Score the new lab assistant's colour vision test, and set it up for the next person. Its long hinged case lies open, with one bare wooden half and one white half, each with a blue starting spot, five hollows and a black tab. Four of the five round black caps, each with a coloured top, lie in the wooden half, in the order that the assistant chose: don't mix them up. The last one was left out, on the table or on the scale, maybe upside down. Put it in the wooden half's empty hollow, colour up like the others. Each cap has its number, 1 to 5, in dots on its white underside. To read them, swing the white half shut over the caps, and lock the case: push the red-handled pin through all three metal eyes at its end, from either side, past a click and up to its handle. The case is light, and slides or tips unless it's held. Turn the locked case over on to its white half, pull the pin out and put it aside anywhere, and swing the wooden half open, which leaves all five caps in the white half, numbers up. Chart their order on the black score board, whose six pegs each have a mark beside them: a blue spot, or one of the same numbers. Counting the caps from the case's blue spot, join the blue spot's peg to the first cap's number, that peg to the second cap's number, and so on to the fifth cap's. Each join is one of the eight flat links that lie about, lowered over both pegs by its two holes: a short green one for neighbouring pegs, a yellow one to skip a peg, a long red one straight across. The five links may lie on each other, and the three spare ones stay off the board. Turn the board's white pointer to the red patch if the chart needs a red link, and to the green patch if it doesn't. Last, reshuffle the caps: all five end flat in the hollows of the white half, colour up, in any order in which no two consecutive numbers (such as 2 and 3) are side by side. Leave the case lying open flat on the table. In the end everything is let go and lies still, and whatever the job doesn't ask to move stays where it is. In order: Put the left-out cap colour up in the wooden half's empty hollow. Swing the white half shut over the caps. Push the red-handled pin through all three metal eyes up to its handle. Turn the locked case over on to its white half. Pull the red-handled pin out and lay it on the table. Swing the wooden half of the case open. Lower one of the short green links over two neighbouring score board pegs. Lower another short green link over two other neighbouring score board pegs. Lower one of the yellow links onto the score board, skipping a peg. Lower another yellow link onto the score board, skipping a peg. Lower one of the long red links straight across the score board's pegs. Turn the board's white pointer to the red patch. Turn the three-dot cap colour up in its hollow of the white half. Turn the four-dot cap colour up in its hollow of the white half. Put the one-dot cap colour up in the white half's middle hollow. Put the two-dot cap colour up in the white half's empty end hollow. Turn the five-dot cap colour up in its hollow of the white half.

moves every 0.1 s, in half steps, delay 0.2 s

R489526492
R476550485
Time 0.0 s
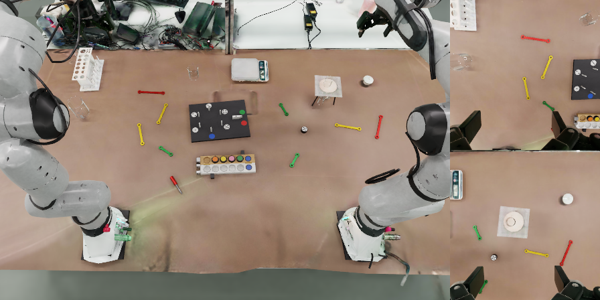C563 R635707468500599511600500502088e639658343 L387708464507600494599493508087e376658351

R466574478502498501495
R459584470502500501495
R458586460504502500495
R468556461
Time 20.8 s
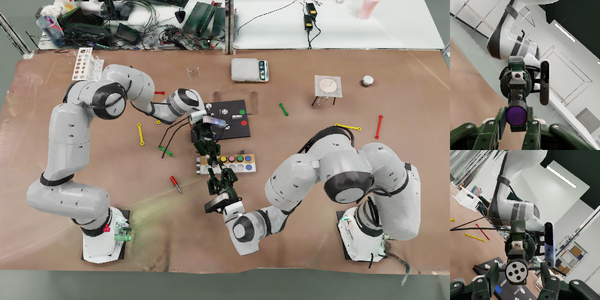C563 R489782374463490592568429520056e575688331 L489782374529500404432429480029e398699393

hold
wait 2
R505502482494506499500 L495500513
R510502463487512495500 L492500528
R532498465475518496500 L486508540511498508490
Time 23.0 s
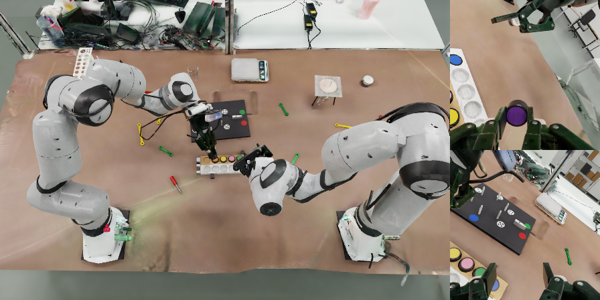C563 R529782391491553584577451539062e616659328 L488792387537551422459433438029e397677377

R581474547469506504500 L466522509538492527490
R583476548469506504500 L465522511540492528490
R580476546471506503500 L464522513538492527490
R580476546471506503500 L464520513538492527490
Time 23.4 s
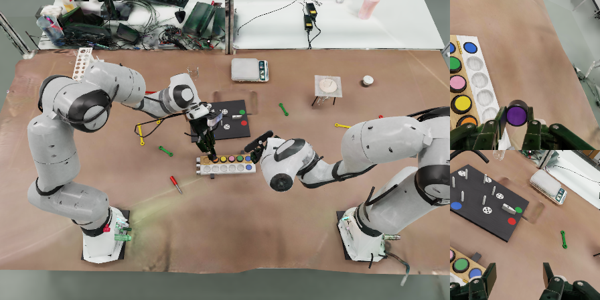C563 R541780399496567574581459542062e626656324 L488795388534565432469440427029e398672371

R580476546469506504500 L465518515538492527490
R576478544470506505500 L465516515538492527490
R577476547470504505500 L467516516539492525490
R579476548470504505500 L467514516539492525490
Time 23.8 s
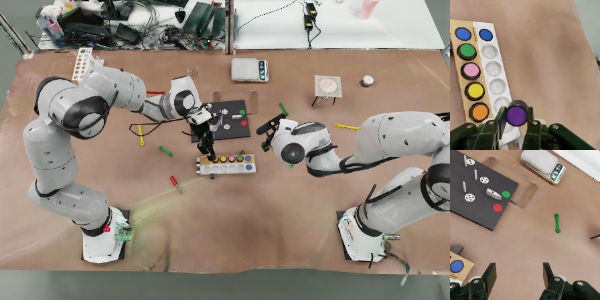C563 R553779406499579561584467543062e634656321 L486799390530577444478448417029e398668365

R575478546472504506500 L467512516537492524490
R573478547472504506505 L468512517537492524490
R571480546472506506505 L468510517538490522490
R566480541473504504505 L470508518538492522490
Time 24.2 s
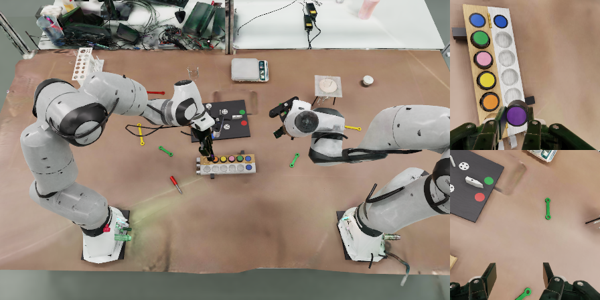C563 R566777414501589546587476543062e639655321 L485802391523588457487459410029e400666360

R569476545471506503500 L470508518538492522490
R569472549470506502500 L472506519538492522490
R565472552470506500500 L474504520537490519490
R563472556472506501500 L476506519535490519490
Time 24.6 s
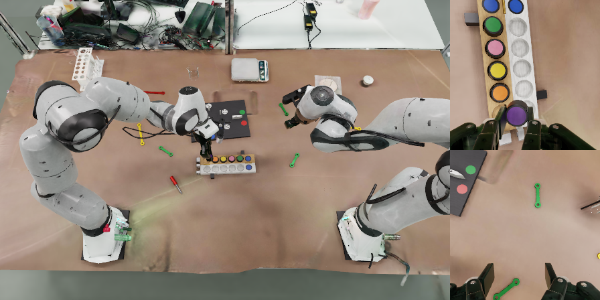C563 R578777420500595531590486541067e643655322 L483805393515595472494473404029e401665356

R557476555473504500500 L477506518535492516490
R547484552476504499500 L478506516531494514490
R538490552479502498500 L481502515528496512490
R523496546486500497500 L484498514521496507490
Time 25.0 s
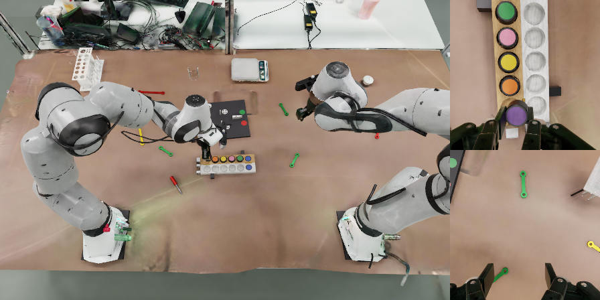C563 R589774425499599516593495537067e645656324 L482809395506599487501486401029e403664353

R518498543488500496500 L486504513516498504490
R515500540488500496500 L489510512514498503490
R516498538490498497500 L489514512512500502490
R516496538490498497500 L493518510511500501490
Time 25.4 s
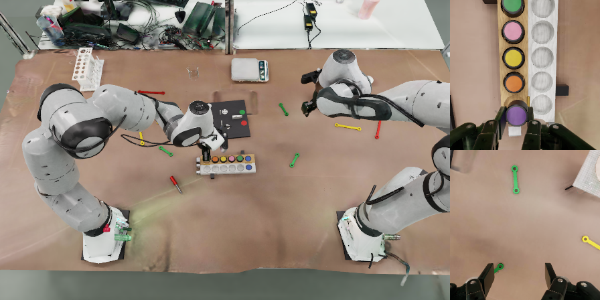C563 R594773428499600508594498535067e644656327 L481810395502600494503494400029e405664352

R517496536492498498500 L495520509511500501490
R517496536492498498500 L497522510511500501490
R518496534493498496500 L498522508511500501490
R516496533493498496500 L498516508509500500490
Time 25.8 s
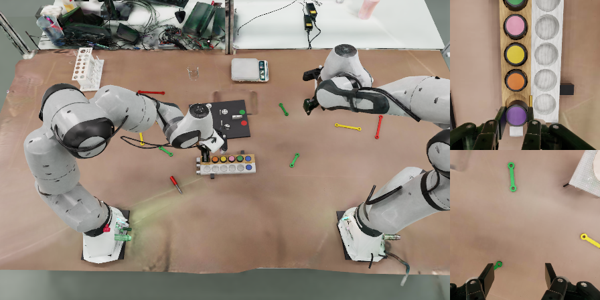C563 R596773430498600503594500534067e642656330 L480813396501600496504496400029e406665353

R513496532496498495500 L498510508507502499490
R509496530 L498504508507502499490
R507498526 L499500511507502499490
R507498526 L499498511507502499490
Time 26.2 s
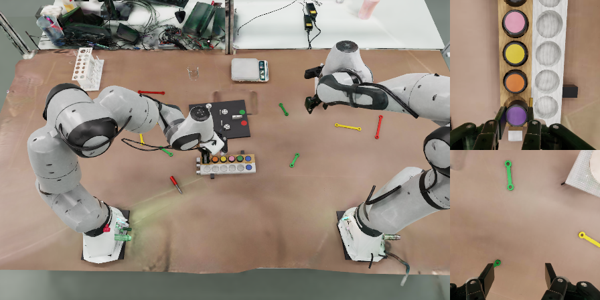C563 R597772431499600501594501533067e641656331 L479815395500600497505497400029e407666354

R508498524 L500498509507502499490
R506498523 L499498506506502501490
R503500515
R498502508
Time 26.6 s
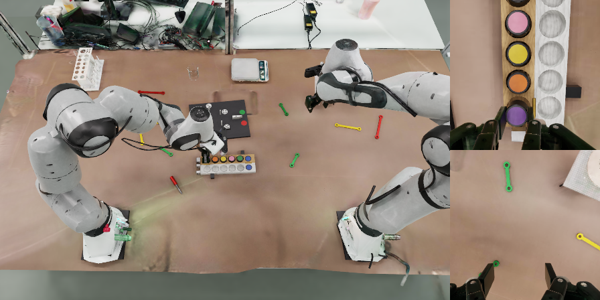C563 R598772433499600500594500534067e640656332 L480815397500600499504499400029e408666354

hold
R497498496 L497498501
R500496496 L497496501
R502496496 L497496501
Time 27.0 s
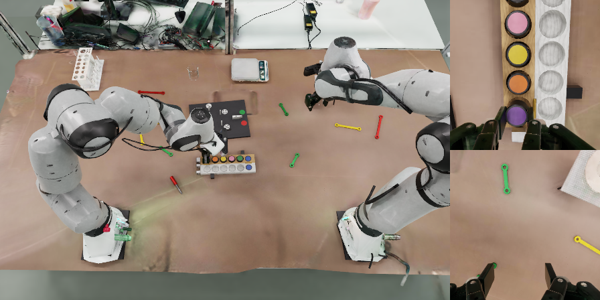C563 R598773435501600500594499534067e638656334 L480816397500600500504500400029e408666353

R502496496
R502496496
R500496496
R500496496
R500496496
R500496496
R500496496 L501502498
R500496496 L502506496
R500498496 L502512496
R500498496 L504516497
R500500496 L504516497
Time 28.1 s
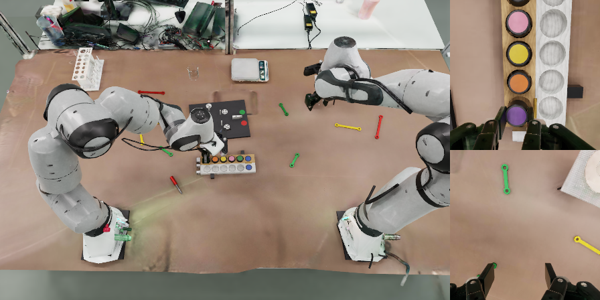C563 R598772435500600500594499534067e638656334 L479816397500600500504500400029e408666353

R500502496 L505514498
R500504496 L507514499
R500504496 L507514499
R499504497 L507512499
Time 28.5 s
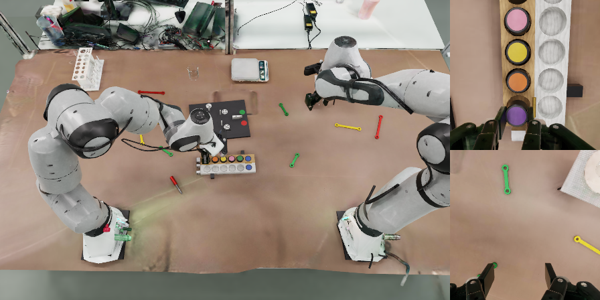C563 R598772435500600500594500534067e639656334 L479816396499600501504501400029e408666353

R501502498 L507512499
L507512499
L507512499
L506510501
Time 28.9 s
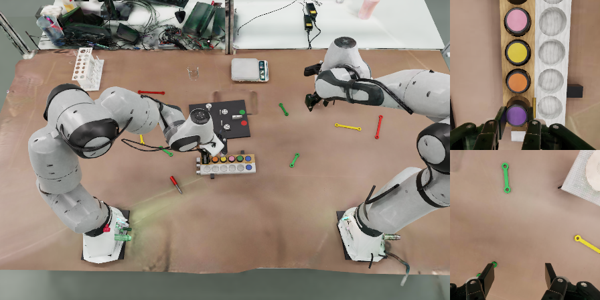C563 R598772434500600500594500534067e639656334 L479816396500600501504501400029e408666354

L505506503
L504500505
L504498505
L504496505
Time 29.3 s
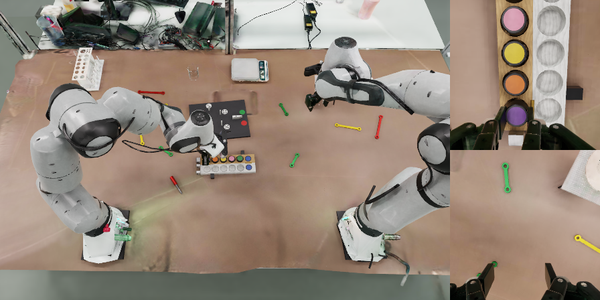C563 R598772434500600500594500534067e639656333 L479818396500600500504500400029e409667354

L501498503
hold
hold
hold
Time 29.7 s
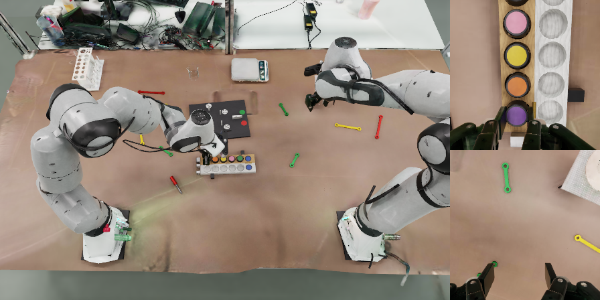C563 R598772434500600500594500534067e639656333 L480818396500600500504500400029e409667354

L498502499
L500502500
hold
L500504500
L500502500500500500527
L500502500501500498527
L500500500501500498527
L502500501501500498520
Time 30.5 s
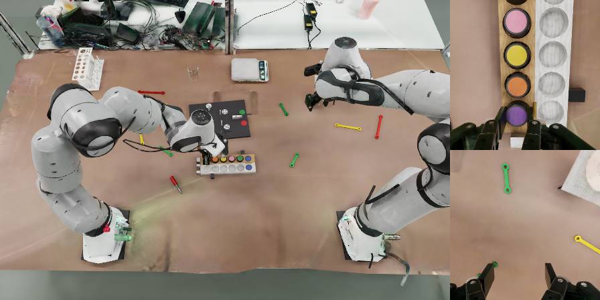C563 R598772434500600500594500534067e639656333 L480818396500600500504500400032e409667355

L502500501501500498507
hold
hold
hold
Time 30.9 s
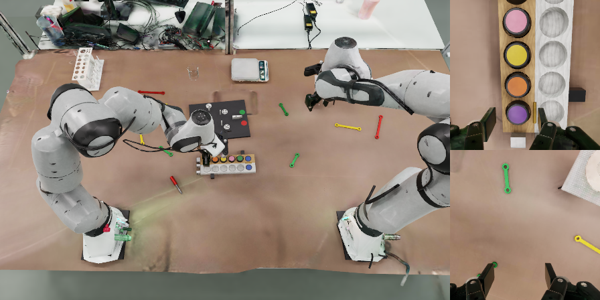C563 R598772434500600500594500534067e639656333 L480818397500600500504500400056e409668355

hold
hold
hold
hold
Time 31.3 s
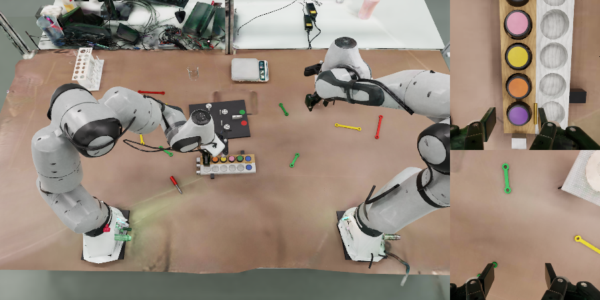C563 R598772434500600500594500534067e639656333 L480818397500600501504501400056e409667354

L496488498
L496474498
L497438501501498498500
L498402504502496496500
L498404517509484491500
L495420527515472485500
L489450530517464480500
L485478537520462479500
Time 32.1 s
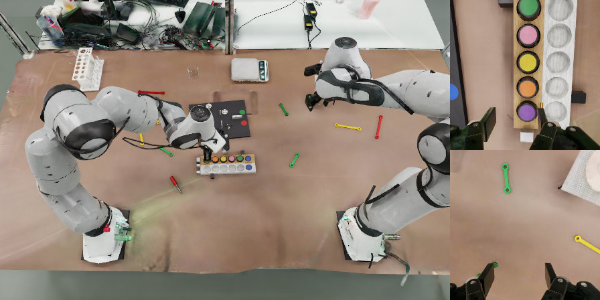C563 R598772434500600500594500534067e639656333 L483810400503600505507505400056e406665352

L484492539521460477500
L490496540523460478500
L497494537523462478495
L502496535521462477495
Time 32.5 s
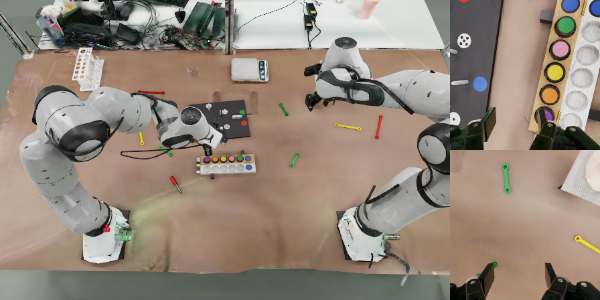C563 R598772434500600500594500534067e639656333 L482806407513598518528514405056e404663349

L505498530522462475494
L506502523517466480500
L508502520515472483500
L513502518516474486500
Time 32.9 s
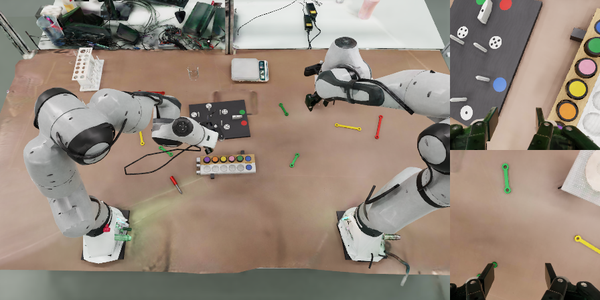C563 R598772434500600500594500534067e639656333 L481806412519593532547520414050e407663347

L518500518515478488500
L519500516515478488500
L518498518514480490500
L519498512518476487500
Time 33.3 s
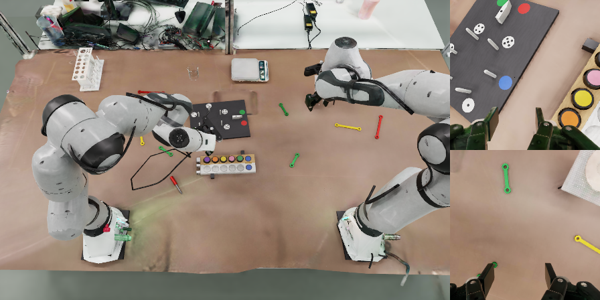C563 R598772434500600500594500534067e639656333 L481806411521589540559521422050e413665342

L517498507523470482500
L517496493527464478500
L520494479530462477500
L521494459528462476495
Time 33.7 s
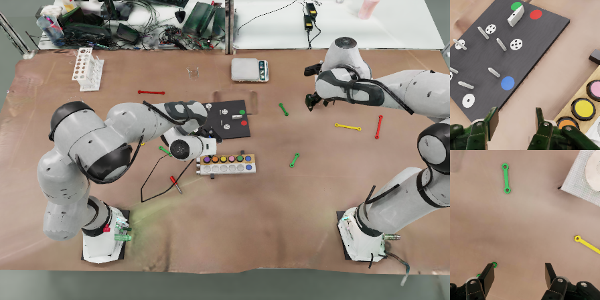C563 R598772434500600500594500534067e639656333 L481807411521583551572522434050e418666337

L512494443528462476495
L504492428528460476494
L497490415525458477500
L492490408525456479500
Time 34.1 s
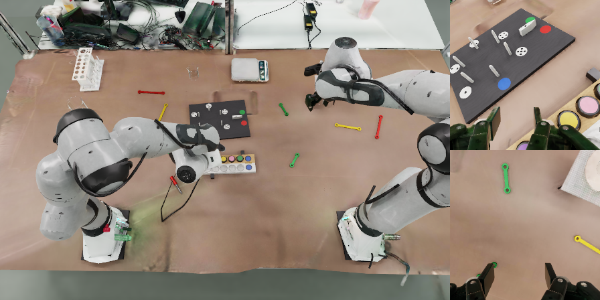C563 R598772434500600500594500534067e639656333 L486808405520572566585520451045e420667330

L488490406523456478500
L486490432517466484500
L485494434516466486500
L481498436518464487500
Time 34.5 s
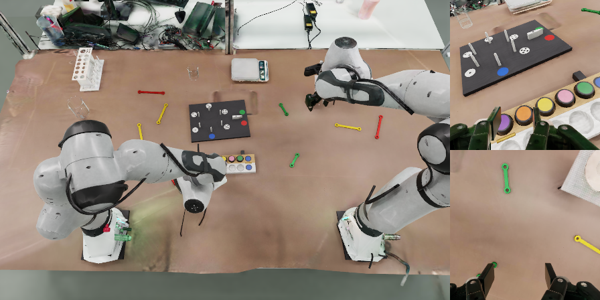C563 R598772434500600500594500534067e639656333 L488808390516561578595513470043e421667322

L482500448516468490500
L490504445516470490500
L493506449516470490500
L495508454514472491500
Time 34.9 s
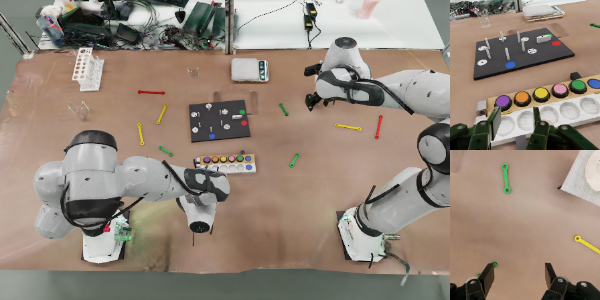C563 R598772434500600500594500534067e639656333 L487807380510554584598507484043e422669316

L494508459513474493500
L492506471510480498500
L490512486507482499500
L487518495504484500500
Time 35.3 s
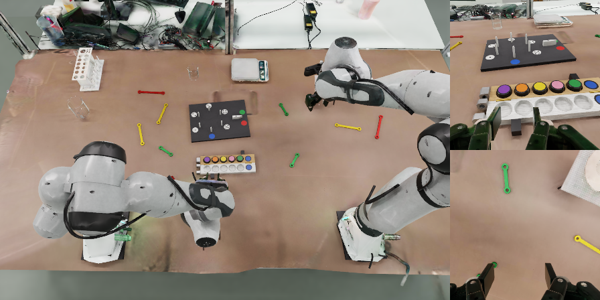C563 R598772434500600500594500534067e639656333 L488807373505548588600501494043e426672310

L484522501504484502500
L484522501504486502500e522526475
L485522499504486502500e521528473
L486522497504486502500
